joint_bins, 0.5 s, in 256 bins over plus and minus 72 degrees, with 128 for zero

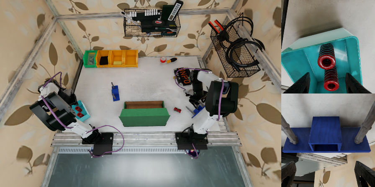R joints -5 103 68 -80 21 -37, 210 -383 89, -42 -32 -85, 61 -79 0, 70. L joints 41 94 66 -62 1 21, 211 489 97, 0 0 -100, 36 -93 1, 44. Camera -114 -4 840, 49 3 -87, 0 -100 -4

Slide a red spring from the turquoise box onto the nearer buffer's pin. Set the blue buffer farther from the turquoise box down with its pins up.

127 131 120 138 129 127 193 129 125 116 136 127 125 122
